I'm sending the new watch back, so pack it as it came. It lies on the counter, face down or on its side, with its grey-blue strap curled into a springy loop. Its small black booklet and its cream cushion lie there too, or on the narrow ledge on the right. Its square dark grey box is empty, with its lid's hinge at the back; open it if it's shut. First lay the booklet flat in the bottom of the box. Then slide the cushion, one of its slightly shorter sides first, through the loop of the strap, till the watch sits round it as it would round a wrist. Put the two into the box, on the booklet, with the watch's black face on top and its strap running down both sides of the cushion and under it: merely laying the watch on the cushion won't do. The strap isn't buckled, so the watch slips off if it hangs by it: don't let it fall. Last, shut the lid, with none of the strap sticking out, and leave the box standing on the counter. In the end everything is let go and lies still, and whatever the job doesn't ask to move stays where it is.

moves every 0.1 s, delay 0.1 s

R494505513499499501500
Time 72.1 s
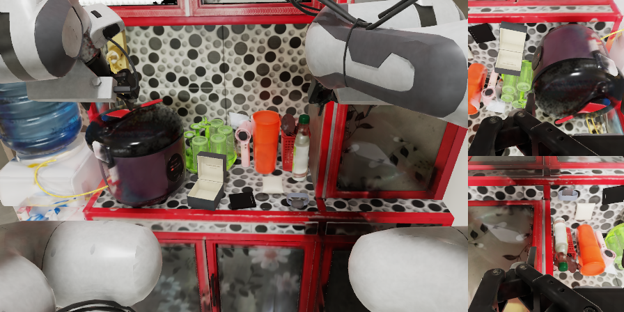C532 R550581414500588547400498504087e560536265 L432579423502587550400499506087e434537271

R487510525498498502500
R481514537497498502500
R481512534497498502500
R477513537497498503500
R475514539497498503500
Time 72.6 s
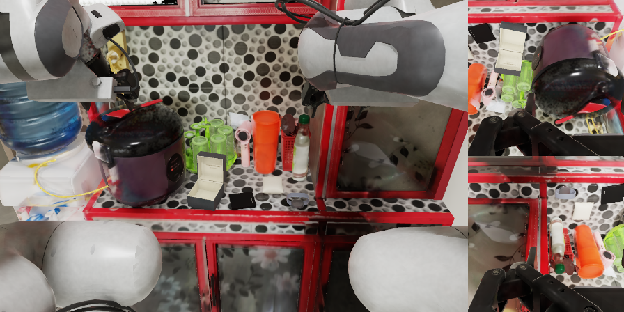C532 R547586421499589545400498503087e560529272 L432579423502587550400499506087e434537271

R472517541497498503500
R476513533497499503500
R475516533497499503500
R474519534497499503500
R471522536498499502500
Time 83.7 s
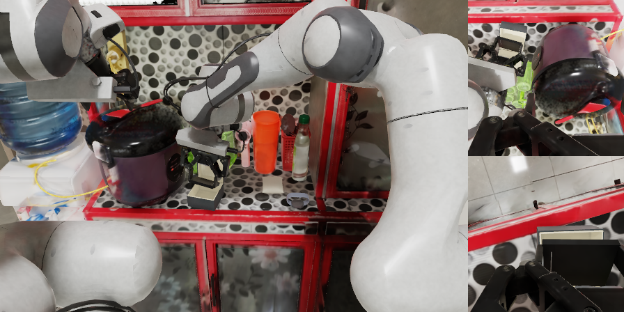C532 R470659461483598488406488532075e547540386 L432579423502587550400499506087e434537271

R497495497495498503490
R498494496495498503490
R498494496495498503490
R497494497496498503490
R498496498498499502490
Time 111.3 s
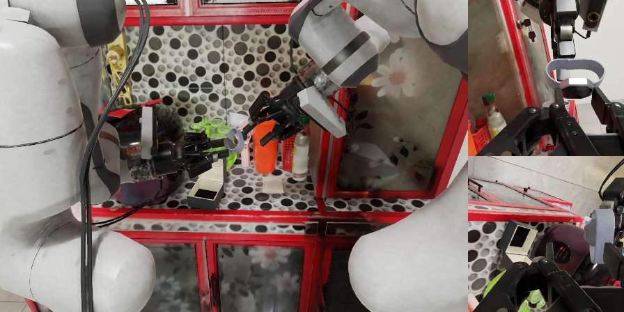C532 R506606435431572503429433477056e560510325 L491609432599491513515523404035e438515360

R509539532498506484506 L491506497518500503490
R509540534499507484500 L491507496519500503490
R508541535499507484500 L490506496519501503490
R507541536499507484500 L490506496519501503490
R507540535499507484500 L490506496519501502490
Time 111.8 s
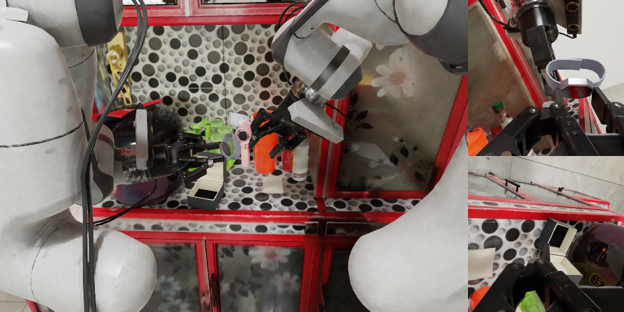C532 R511621443445584505417447484062e559511335 L488611430599493511513544411035e437515360

R507539536500507484505 L491505496519502502490
R506540537500507485505 L491504495519502502490
R505539536500507485500 L492504495519503502490
R504539537500508486500 L492504495519504502490
R503540537501508486500 L493503495519504503490
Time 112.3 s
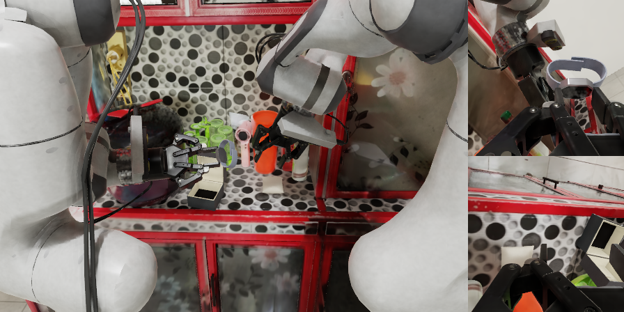C532 R517636452464593507407464491067e558514349 L486612427600495508509564423035e436515360

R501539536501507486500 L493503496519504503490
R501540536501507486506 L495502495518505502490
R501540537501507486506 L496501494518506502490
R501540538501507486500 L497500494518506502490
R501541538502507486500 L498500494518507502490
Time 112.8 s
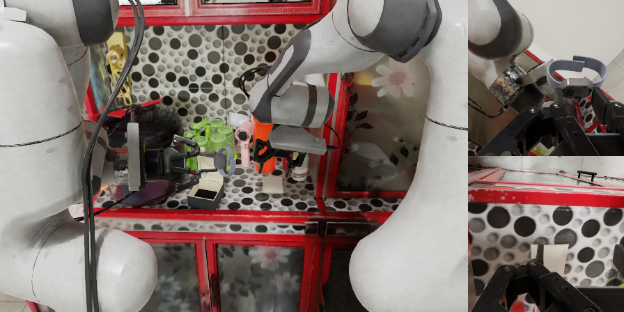C532 R522651460482598507402482498074e557520363 L485614424600499502502579439035e436515360

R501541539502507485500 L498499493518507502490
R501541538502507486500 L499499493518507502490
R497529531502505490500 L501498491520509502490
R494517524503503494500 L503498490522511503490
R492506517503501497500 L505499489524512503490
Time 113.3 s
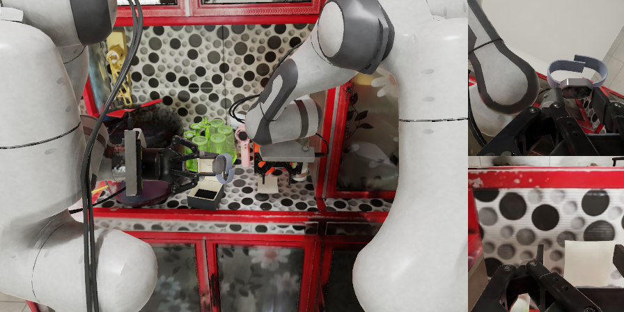C532 R525665468498600506400497505073e552528374 L485614421600502495495590456035e435515359

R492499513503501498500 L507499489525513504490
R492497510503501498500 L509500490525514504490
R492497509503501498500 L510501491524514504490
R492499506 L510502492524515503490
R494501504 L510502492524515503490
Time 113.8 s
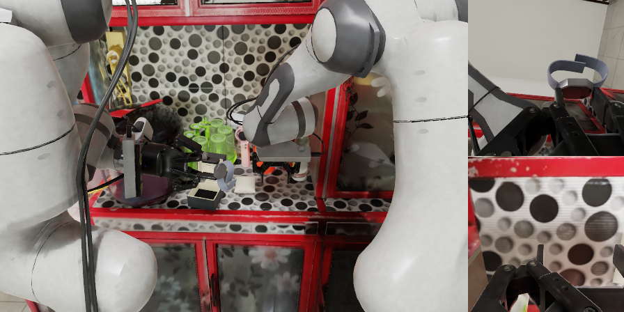C532 R525666472501600508400500506073e550530377 L486613415597510479488599489035e435514356

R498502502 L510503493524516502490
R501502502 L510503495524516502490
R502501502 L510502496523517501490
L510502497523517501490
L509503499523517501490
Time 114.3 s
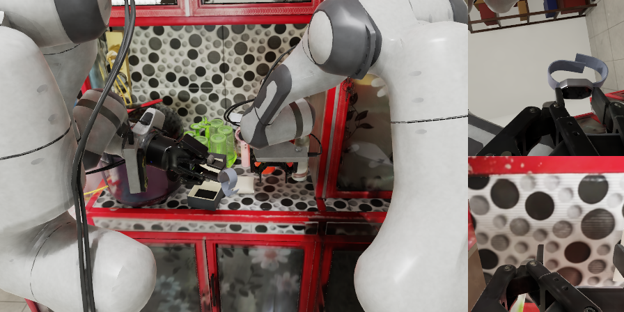C532 R524666472501600509400501507073e549531377 L489613411592519465488597521035e436513354

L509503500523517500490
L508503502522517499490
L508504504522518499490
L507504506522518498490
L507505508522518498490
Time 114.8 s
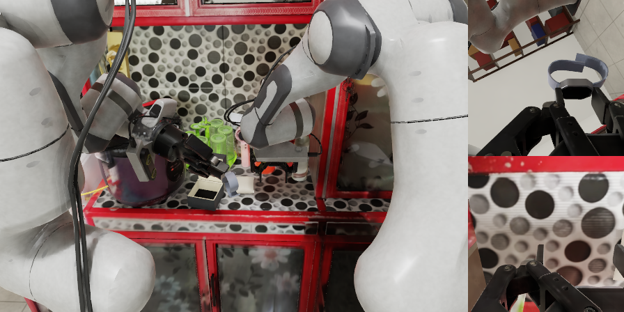C532 R524666473501600509400501507073e549531377 L491613410584530454496586550035e437513353

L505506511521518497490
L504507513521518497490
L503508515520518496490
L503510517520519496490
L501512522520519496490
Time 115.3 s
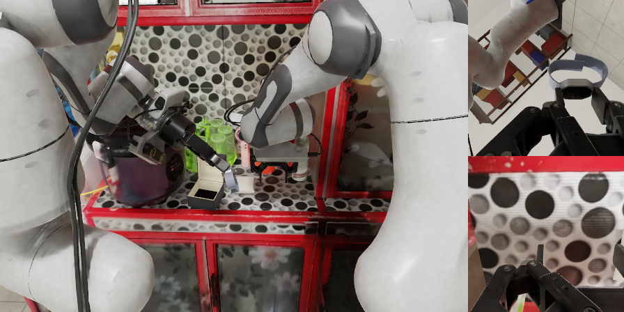C532 R524666473501600509400501507073e549531377 L492612413575541448513568572035e439513353

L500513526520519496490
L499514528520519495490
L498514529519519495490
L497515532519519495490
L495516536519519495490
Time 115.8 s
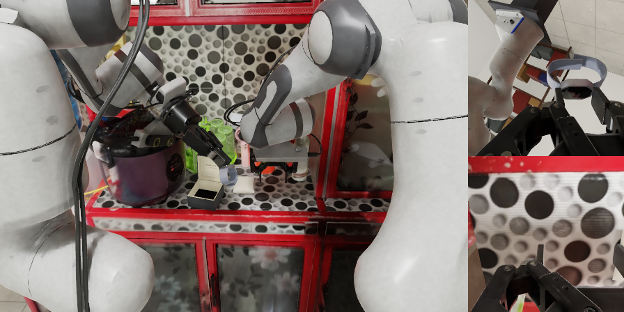C532 R524666473501600509400501507073e549531377 L490613420568550446531547582035e441514356

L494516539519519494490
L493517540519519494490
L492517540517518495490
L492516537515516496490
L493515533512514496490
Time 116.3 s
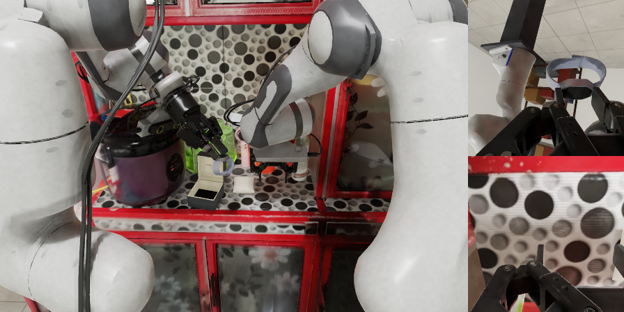C532 R523666473501600509400501507073e549531377 L487614432561559448551521583035e444516363

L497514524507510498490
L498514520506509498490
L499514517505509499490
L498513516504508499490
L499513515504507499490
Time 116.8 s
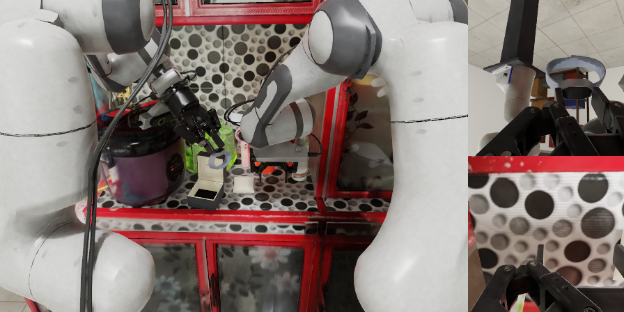C532 R524666473501600509400500507073e550531377 L484615440557565450562506578035e445519368

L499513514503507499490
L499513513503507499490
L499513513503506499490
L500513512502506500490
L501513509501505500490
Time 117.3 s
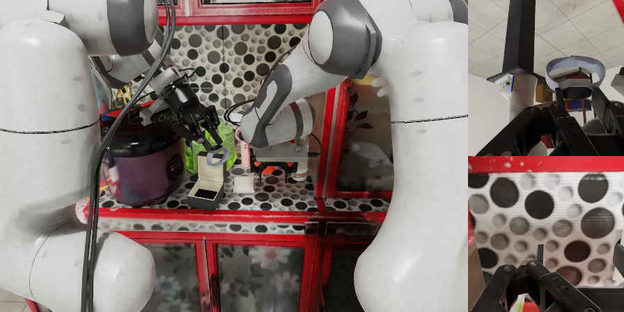C532 R524666473501600509400501506073e550531377 L483616444556567451566500575035e446520370

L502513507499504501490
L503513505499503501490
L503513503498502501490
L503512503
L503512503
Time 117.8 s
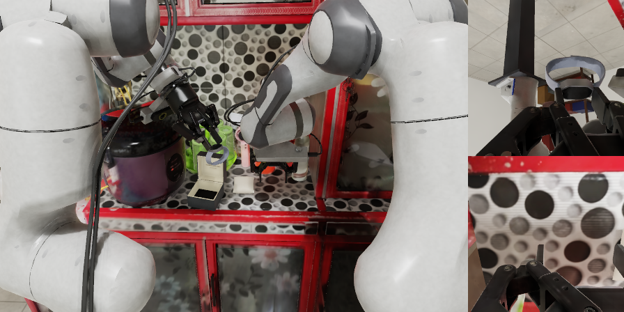C532 R524666473501600509400501506073e550531377 L483616446555567451567499574035e446520371

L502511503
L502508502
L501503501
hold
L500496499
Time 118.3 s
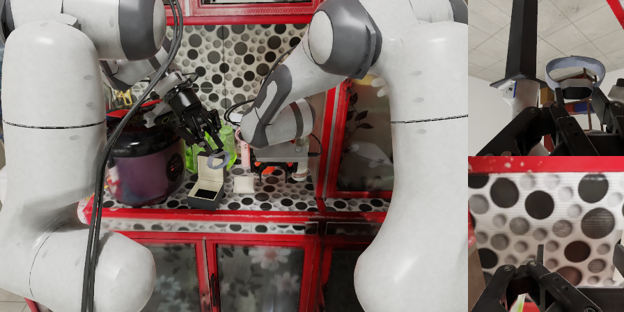C532 R524666473501600509400501506073e550531377 L484620447554567449568501573035e447522374

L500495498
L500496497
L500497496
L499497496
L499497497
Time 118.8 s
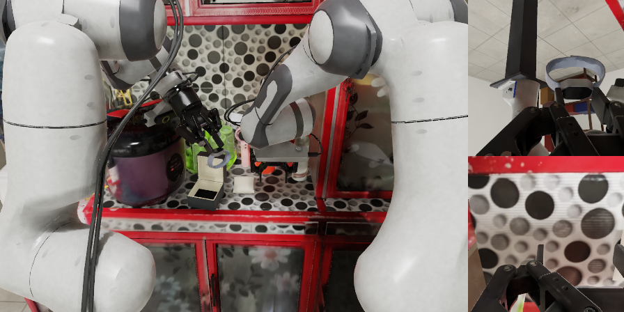C532 R524666472501600509400501506073e550530377 L484620447554567449569500573035e447522374

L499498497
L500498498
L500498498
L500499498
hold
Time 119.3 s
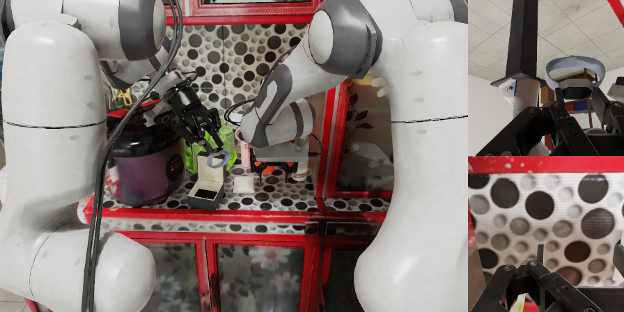C532 R524666472501600509400501506073e550530377 L483619447554567449569500573035e447522374

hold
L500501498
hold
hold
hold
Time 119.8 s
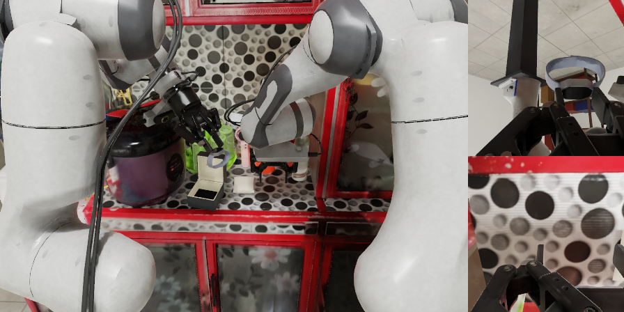C532 R524666472501600509400501506073e549530377 L483619446554567449569501573035e447522374

hold
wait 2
R485501500503500500500 L494491492501498501490
R470501501506500499500 L488481483502495503490
R456502501509500498500 L482472475503493504490
R463503500508500498500 L486475479503493504490
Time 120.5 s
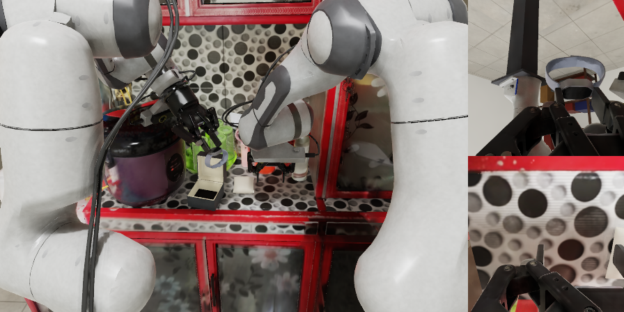C532 R520666473501599512400500505073e548530377 L481617444554567449568501574035e446520370

R462503499508501499500 L484477479505491505490
R465504501509501499500 L483483481506490506490
R467504502509501499500 L482487482506490507490
R468504501508501499500 L483488483505490506490
R479505502505501499500 L485497491505490506490
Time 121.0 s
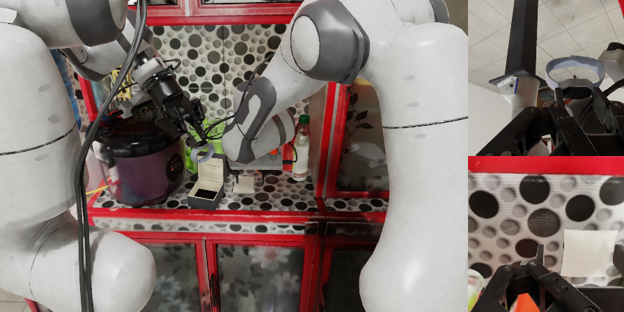C532 R505665471500598522400500504073e542530374 L474608437555572458560501580035e440514356

R490505504504502499500 L486504499505491506490
R498506506502502499500 L487510504505492506490
R501506506502502499500 L489511506504493506490
R500506505 L490510507503494505490
R499506505 L491509508503494505490
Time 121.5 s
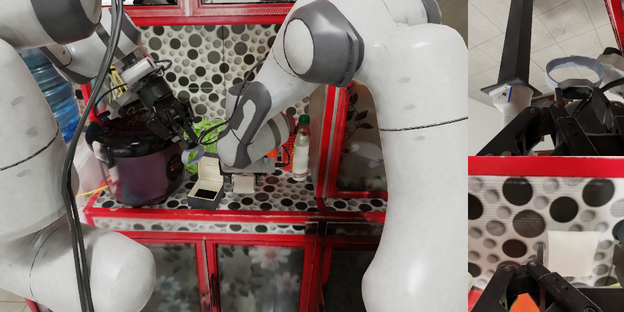C532 R501665471500597524400499504073e540531373 L469608435554577465554500584035e436511347

R498506504 L491508508503495505490
R498504503 L491507508503495505490
R498502504 L492506507502495504490
R499500504 L494503506502496503490
R499499504 L496502506502497502490
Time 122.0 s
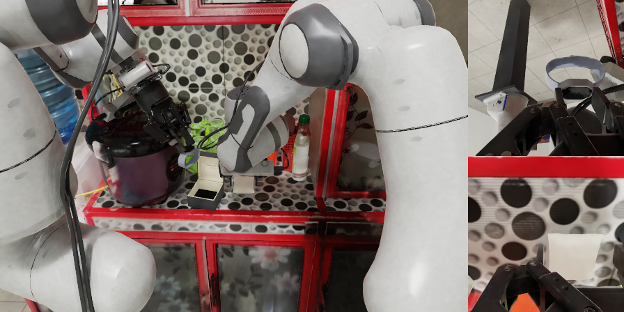C532 R501667471501597525400500505073e538532374 L467611436553579470549500587035e435511346

R500499503 L497501505502498502490
L497501505501498502490
L498501505501498502490
L498501505501498502490
L498501504
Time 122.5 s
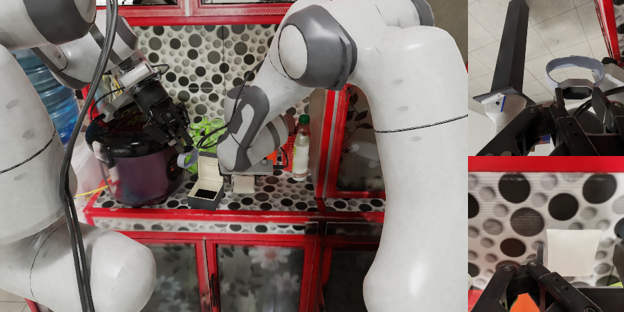C532 R500666472501597526400500505073e538532374 L466611436553580471549500587035e435511345

L499500503
hold
hold
hold
hold
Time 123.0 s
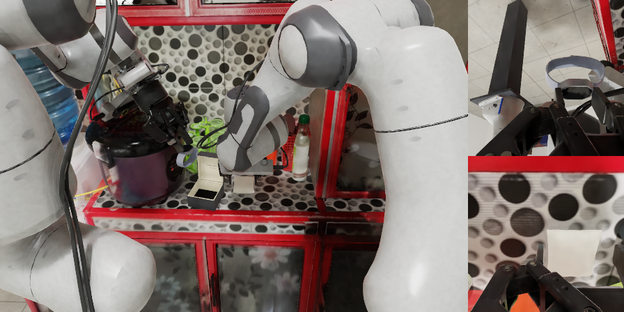C532 R501666472501597526400500505073e538532375 L466612437552581472547500588035e435511345

R500506501
R500513502
R500517504
R500518505
R499516507
R499511507
R499509507
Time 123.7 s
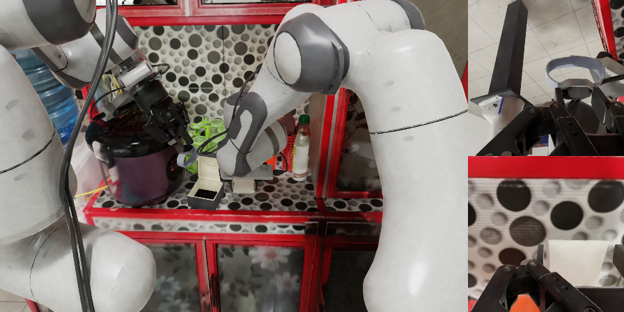C532 R501672472502597524400501505073e537535377 L466612437552581472547500588035e435511345

R499508507
R498509507
R498510507
R498509507
R499506506
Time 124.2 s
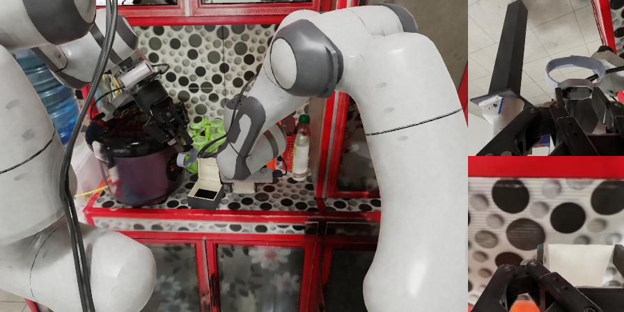C532 R501675473503597524400501505073e536537379 L466612437552581472547500588035e435511345

R499503505
R499501505
R499500504
R499500504
R499500503
